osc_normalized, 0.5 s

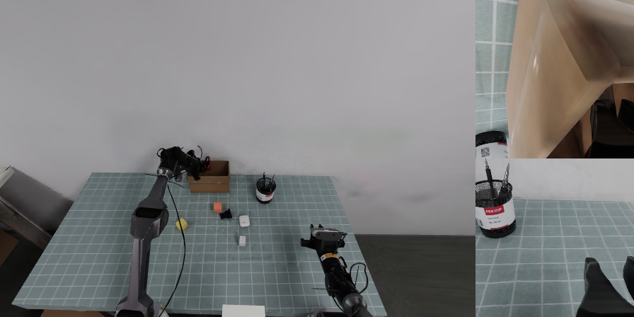R 287 -293 143, 94 -2 -35, 0 -100 4, 23. L 583 172 116, 40 -41 -82, 90 31 29, 14. Camera -108 7 917, 69 0 -72, 2 -100 2

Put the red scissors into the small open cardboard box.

[0.000, 0.000, 0.000, 0.000, 0.000, 0.000, 0.52, 0.005, -0.001, 0.006, 0.000, 0.000, 0.000, 0.48]
